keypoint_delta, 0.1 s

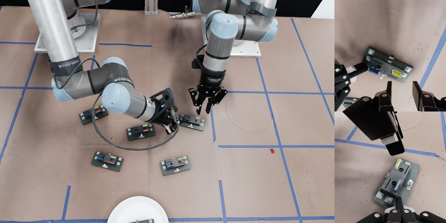R 90 778 409, 67 73 16, 23 0 -97, 0. L 171 730 432, -5 92 -38, 97 13 19, 32. Camera 798, 5 86 50, 100 -6 0

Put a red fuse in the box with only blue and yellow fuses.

R500500500499500505501500496 L501491494498503512510502502
